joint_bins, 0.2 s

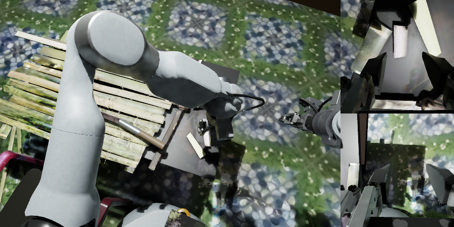R joints 42 35 -88 99 142 -36 35, 549 -211 117, 32 22 -92, 8 -98 -20, 46. L joints 130 81 -73 -95 -28 2 47, 428 24 43, -1 0 -100, -49 87 0, 48. Camera 109 46 914, 36 15 -92, 39 -92 0

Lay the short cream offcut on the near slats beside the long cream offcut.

128 128 128 128 128 128 128 121 134 125 125 128 134 131 130 122
